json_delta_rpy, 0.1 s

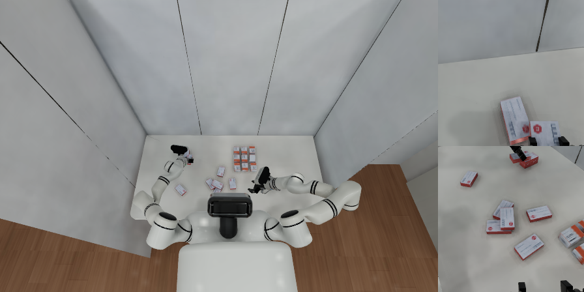R 290 -149 158, 26 48 -84, 88 -47 0, 48. L 511 236 74, 57 -10 -82, -18 -98 0, 31. Camera -159 16 1396, 50 2 -87, -1 -100 -2

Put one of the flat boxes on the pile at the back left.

{"right": {"grip": 0.84}, "left": {"position": {"x": 11.3, "y": 5.2, "z": 0.4}, "rotation": {"roll": 0.1, "pitch": -0.1, "yaw": 2.8}, "grip": 0.34}}
